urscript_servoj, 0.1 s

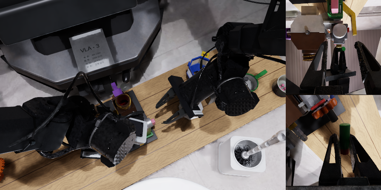R joints 49 115 -74 6 -31 -31, 289 -34 305, 9 11 -99, 91 -41 4, 12. L joints -18 111 -32 -51 -35 -111, 270 114 294, 9 -76 -65, 100 8 5, 38. Camera 427 4 912, -33 12 -94, 34 94 0
servoj([0.8593, 2.0156, -1.2880, 0.1093, -0.5431, -0.5376]) # right
rq_move(224) # right
servoj([-0.3111, 1.9343, -0.5634, -0.8893, -0.6074, -1.9436]) # left
rq_move(159) # left

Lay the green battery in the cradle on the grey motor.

servoj([0.9607, 2.0685, -1.4904, 0.3305, -0.5802, -0.7083]) # right
rq_move(255) # right
rq_move(161) # left
